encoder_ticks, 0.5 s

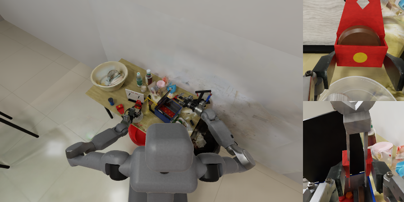R joints -47 36 4 97 57 -9 -27, 572 -131 215, 62 76 -18, 75 -65 -15, 37. L joints 34 -29 38 -103 -58 -9 -21, 553 196 68, 87 -34 -35, -36 -93 0, 62. Camera -101 48 1292, 51 2 -86, 2 -100 -1
1517,2455,2096,3149,2701,1950,1739,37,2432,1713,2480,878,1391,1948,1807,62

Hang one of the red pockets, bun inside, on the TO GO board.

1517,2455,2096,3149,2701,1950,1739,34,2417,1698,2473,907,1382,1961,1810,51
